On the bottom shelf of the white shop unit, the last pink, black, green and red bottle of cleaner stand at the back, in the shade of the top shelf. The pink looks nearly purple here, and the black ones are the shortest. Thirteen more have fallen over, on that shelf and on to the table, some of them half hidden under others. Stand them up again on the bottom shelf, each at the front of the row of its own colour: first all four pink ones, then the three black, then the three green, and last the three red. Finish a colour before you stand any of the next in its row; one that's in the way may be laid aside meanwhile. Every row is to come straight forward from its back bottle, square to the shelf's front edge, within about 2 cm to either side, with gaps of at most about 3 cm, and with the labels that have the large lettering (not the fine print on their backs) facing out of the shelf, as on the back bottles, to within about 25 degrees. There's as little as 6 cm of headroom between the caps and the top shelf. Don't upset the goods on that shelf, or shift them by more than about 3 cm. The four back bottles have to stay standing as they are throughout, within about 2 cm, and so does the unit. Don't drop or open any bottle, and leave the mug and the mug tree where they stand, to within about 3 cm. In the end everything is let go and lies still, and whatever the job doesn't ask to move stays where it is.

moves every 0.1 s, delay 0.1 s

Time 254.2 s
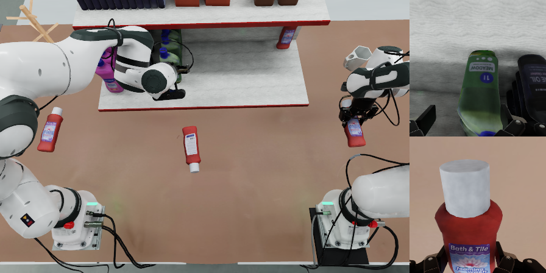C569 R659747357510593464599492506065e640598300 L465714408501574568400507494088e395602299

R480470503519502493490 L473463476504502507500
R476474510520502492490 L476483480501500506500
R472478520523502490490 L480496484500500505500
R467478524524502490490 L482499487500499505500
R465480528524501490490 L484498488500499505500
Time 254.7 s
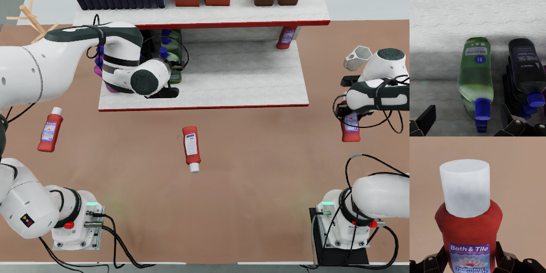C569 R650738360518598488598482498065e638594280 L461703405501570571400503498088e388597290

R466481530524501491490 L486495489500499504500
R468483533523500491490 L490492491
R470485535523500492490 L493493494
R473486538522499492490 L496495497
R475487540522499492490
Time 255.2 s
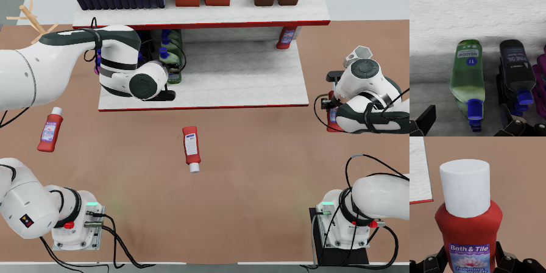C569 R636733370529594516595472489065e635593274 L458702402498570571400499497088e386596288

R477489543521498493490 L501503501
R476491547520498494490 L502504502
R474494551518497495490 L502504503
R472497555517496496490 L502504503
R471499557516495497490 L502503503
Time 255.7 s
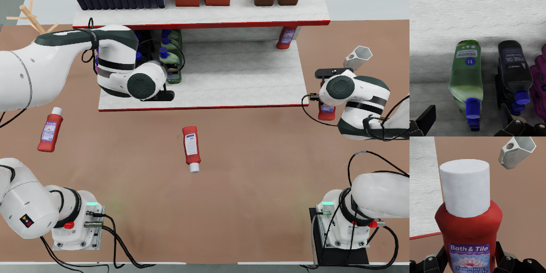C569 R628729381538583541593467483065e631594276 L457702401497570571400499497088e385596287

R472500558516495498490 L503503503
R473501559515495498490 L503503503
R473501559515495499490 L503503503
R473500559514494499490 L503502503
R472500559514493500490 L503501503
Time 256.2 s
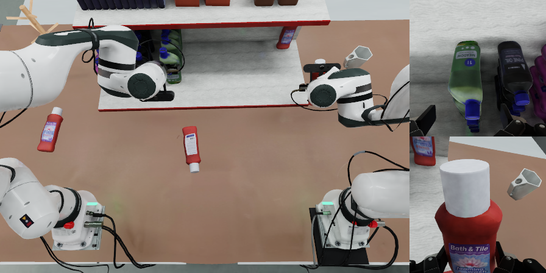C569 R620727397537571559593467482065e630595289 L457703401497571571400499497088e385596287

R471500559514492501490 L504499503
R471501558514491502490 L503498503
R471501558513491503490 L502499502
R473502558512491504490
R474502559511490506490e511519546
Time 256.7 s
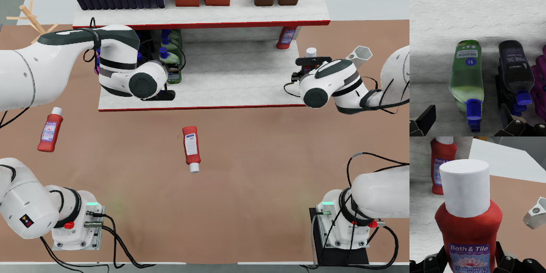C569 R611726415529559575595472486065e631599302 L458703402497570571400499497088e385596288

R476503560510490507490e513521545
R478504560509490509490
R481505560509490511490
R482506560508490513490
R483508559506489515490
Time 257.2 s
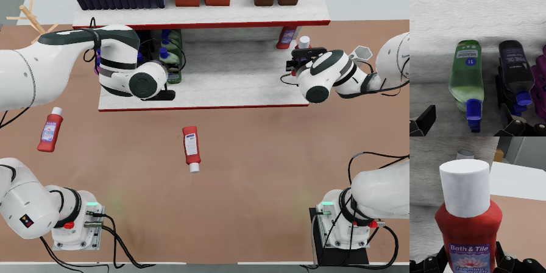C569 R605725432513550585598481496065e634604314 L458703402497570571400499497088e386596288

R485509556504489516490
R488510552503491515490
R491509546502493513490
R492508534501495510490e533527529
R492507529500497507490e532525525
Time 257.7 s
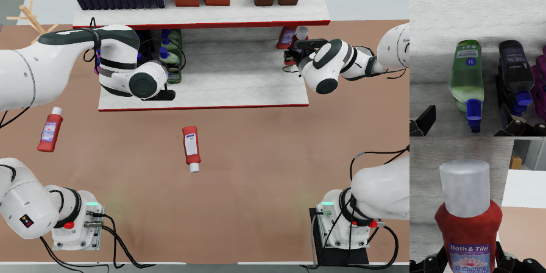C569 R602727447497547588600495506065e640611324 L458703402497570571400499497088e386596288

R494506525499498505490
R497505525500498502490
R497504524
R496503523e520520517
R495503522e521520516
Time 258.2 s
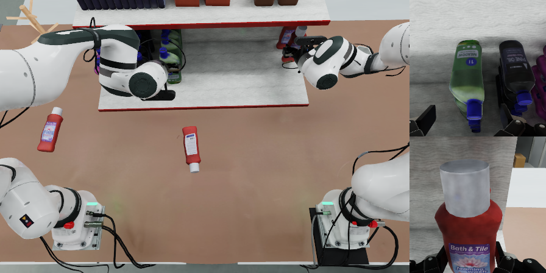C569 R601729451495547588600498506065e646616329 L458703402497570571400499497088e386596288

R496503521
R499504521
R500503518
R499502515
R499501513
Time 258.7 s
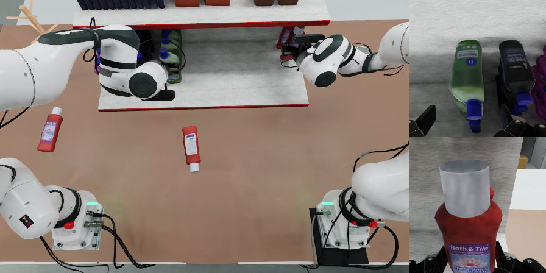C569 R600730454494547588600498507065e648619331 L458703402497570571400499497088e386596288

R499500511
R499499511
R500500509
R501502507
R501503504
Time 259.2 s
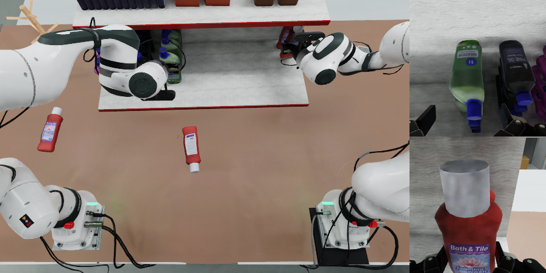C569 R600729457493547588600499508065e650620332 L458703402497570571400499497088e386596288

R500502501
R498501499
R498499498
R498497498
R500498498
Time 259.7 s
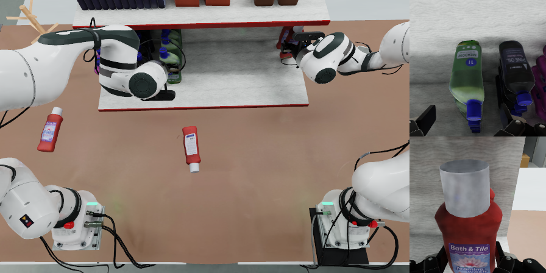C569 R600730458493547588600500508065e651622333 L458703402497571571400499497088e386596288

R501498498
R501498498
R501498498
R501498498
R501498498
R501498498 L501504501503500501500
R501498498 L502510502506500503500
R501498498 L505522502510500505500
R501498498 L508533501513499507500
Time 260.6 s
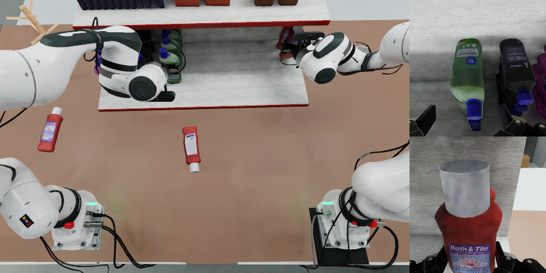C569 R600730458493547588600500508065e651622333 L457704402498568573400499498088e387597289

R501498498 L512541500516497506500
R501499498 L517545500517497505500
R501499498 L516533501512498503500
L515528506510497499500
L513521512509497497500
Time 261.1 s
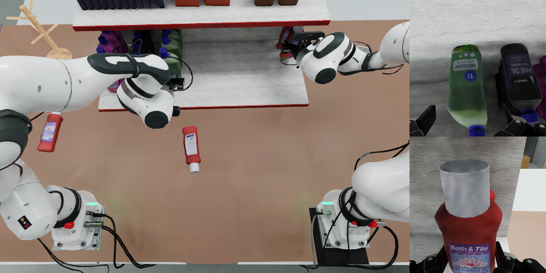C569 R600730457493547588600499508065e651621333 L459719401493556583400495495088e396601295

L511516516510496495500
L510510513508497497500
L510508514506498498500
L510504515505499500500
L508501517504499500500
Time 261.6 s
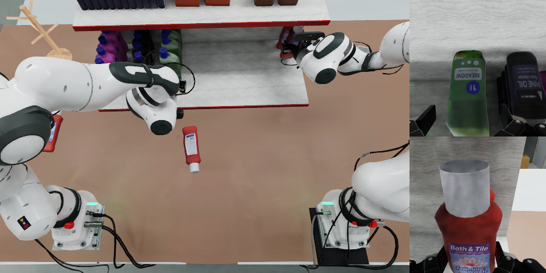C569 R600730457493547588600499508065e650621333 L460726403493551586400500492088e403605299

L507501517504499500500
L505501517503499500500
L503502517503499500500
L503503517503499500500
L503503516
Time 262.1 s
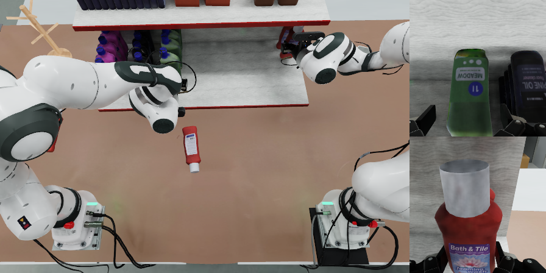C569 R600730457493547588600499508065e650621333 L461728407493549587400501492088e405607302

L504502513
L505501510
L505499508
L505498507
L505497507
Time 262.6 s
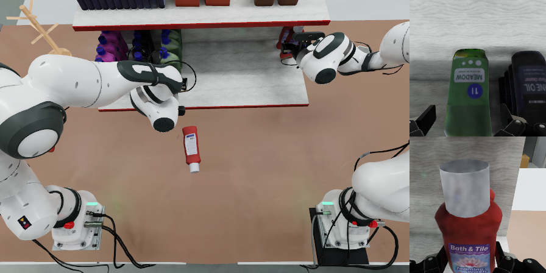C569 R600730457493547588600499508065e650621333 L461729409493549587400501491088e406608303

L504497507
L504498506
L502499505
L501500502
hold
hold
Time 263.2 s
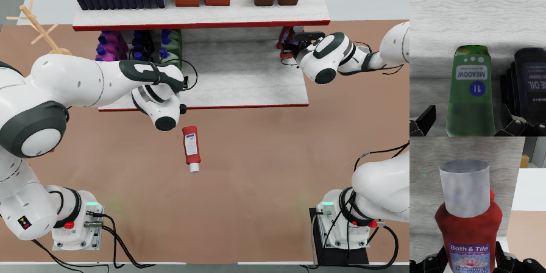C569 R600730457493547588600499508065e650621333 L462729411493548588400501491088e406608304

hold
L501498498
L501498498
L501498499
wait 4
L501501504
L503504508
L503508516
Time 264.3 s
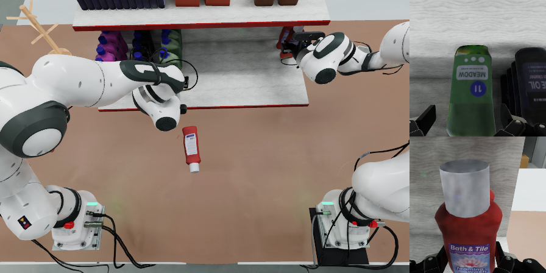C569 R600730457494547588600499508065e650621333 L462729411493547588400501491088e407609304

L503514523500501501500
L501519528
L499522530
L498523528
L499521525
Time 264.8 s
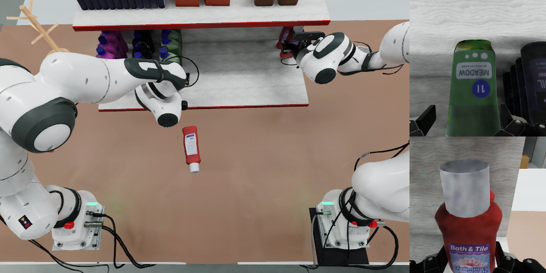C569 R600730457494547588600499508065e650621333 L463730417492545589400500492088e409612307

L501517518
L501515515498501499500
L501513514498502499500
L500512511498502499500
L500512511497501499500
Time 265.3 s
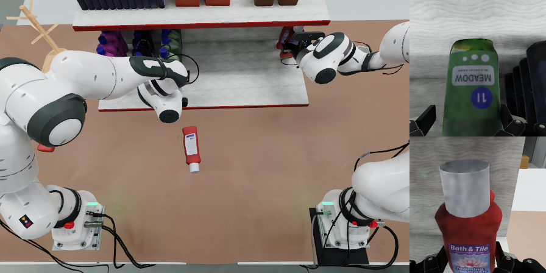C569 R600730457494547588600499508065e650621333 L462734423492544589400499492088e411616312

L501512511497501499500
L499512510497501499500
L496512509497501499500
L496511508497502499500
L496510506497501499500
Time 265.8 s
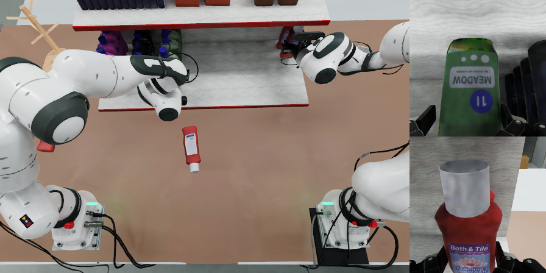C569 R600730457494547588600499508065e650621333 L462735425492545589400499492088e411617313

L497509505497501499500
L499509504497501499500
L500508503497501499500
L499508503497501499500
L499507503
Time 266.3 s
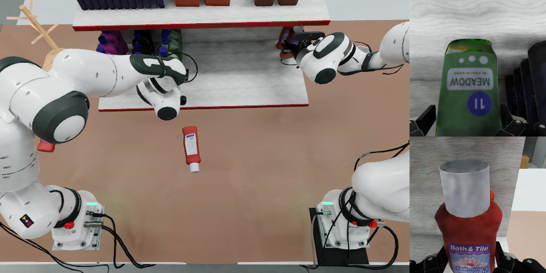C569 R600730457494547588600499508065e650621333 L461736426493546589400500493088e411617313

L499505503
L500503502
hold
hold
hold
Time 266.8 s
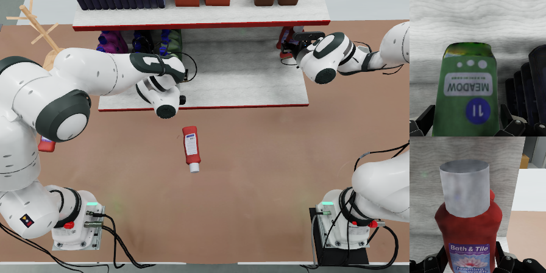C569 R600730457494547588600499508065e650621333 L461738427494547588400500493088e411618314

hold
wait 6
L500499499500500500460
L500499499500500500460
L500499499500500500460
L500499499500500500460
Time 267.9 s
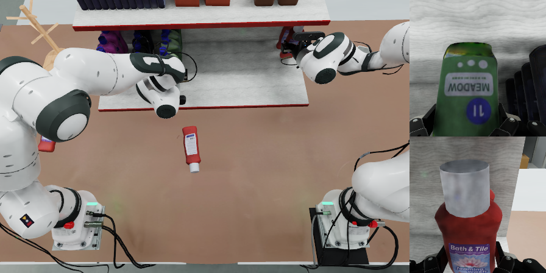C569 R600730457494547588600499508065e650621333 L461738427494547588400500493079e411618314

L500497499500500500460
L500494499500500500460
L500489499
L500483499
L500483499
L500483499
L498483500
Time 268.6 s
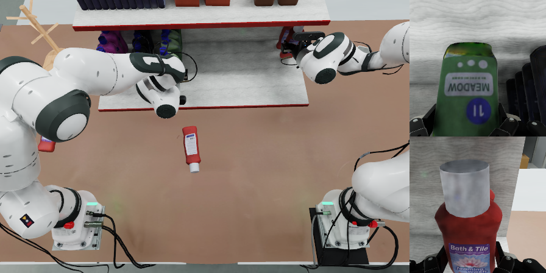C569 R600730457494547588600499508065e650621333 L462738427495548588400500494079e411618314

L497483501
L497485501
L496488500
L495494498
L494499498
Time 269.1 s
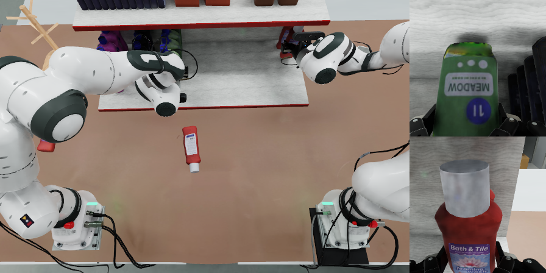C569 R600730457493547588600499508065e650621333 L462733427495547588400501494079e410616313

L495502498
L497503500
L499502501
hold
L501500502
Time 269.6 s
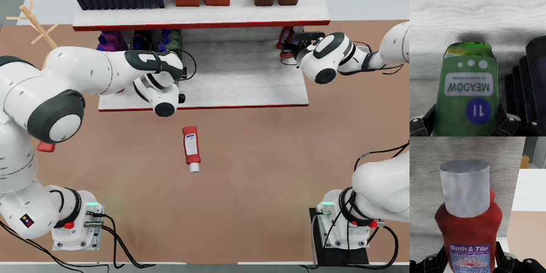C569 R600730457493547588600499508065e650621333 L460733426494548588400500493079e409616313

L502500502
L501500502
L501500502
L502500502
L502500502
L502500502
L502500502
L505501507
L508503512
L507504512
L507508512
L505512512
L504515511
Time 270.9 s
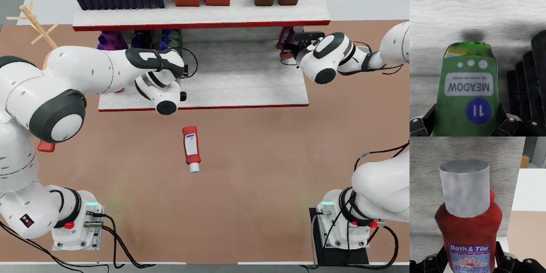C569 R600730457493547588600499508065e650621333 L462732429494547588400500493079e410617313

L503516510
L501515509
L500514507
L501512507
L503510507
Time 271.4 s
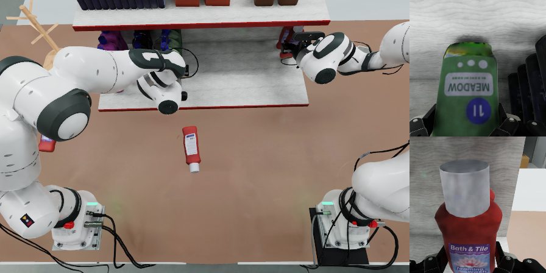C569 R600730457493547588600499508065e650621333 L462735430493547588400499493079e411619315

L502509504
L499509501
L498508499
L498508499
L498507499
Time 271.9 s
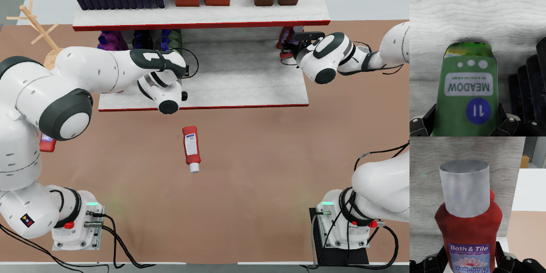C569 R600730457493547588600499508065e650621333 L462736431493547588400499493079e412619316

L498507499
L498507500
L498507500
L498507499
L499507500
L499505500
L500503500
hold
L502500500
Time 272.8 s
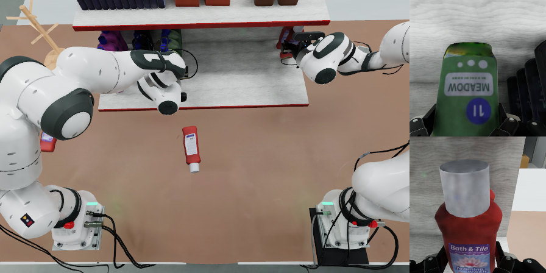C569 R600730457493547588600499508065e650621333 L461737431493547588400499492079e412620316

L502500499
L502500499
hold
hold
L501500499499500500514
L501499499499500500510
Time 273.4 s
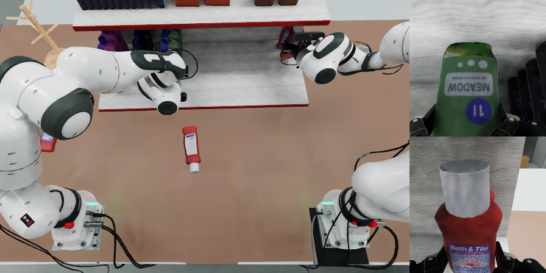C569 R600730457493547588600499508065e650621333 L462738431493547588400500493079e412620316

L501499499499500500510
L501499499499500500506
L498503494
L495505489497501500500
L495507485496501500500
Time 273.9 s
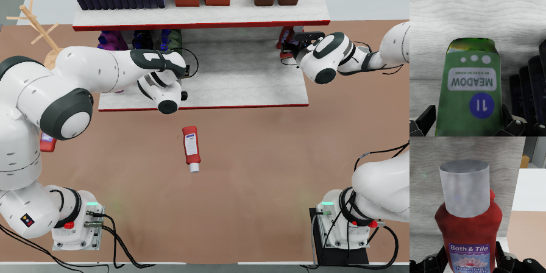C569 R600730457493547588600499508065e650621333 L463736431494547588400501493088e412619316

L494507481495502500500
L494499474497501500500
L494492468
L497486459498502501500
L499482452498503502500
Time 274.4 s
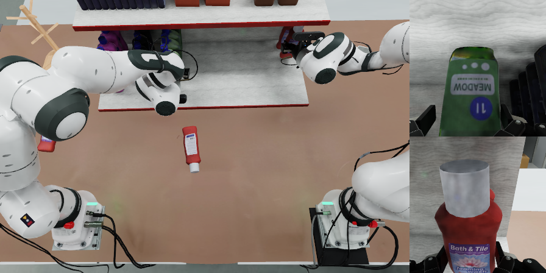C569 R600730457493547588600499508065e650621333 L463737426496550586400501495088e410617314

L501484446497504503500
L502488443496505504500
L501494442495505504500
L500498442494505505500
L500502443493505505500
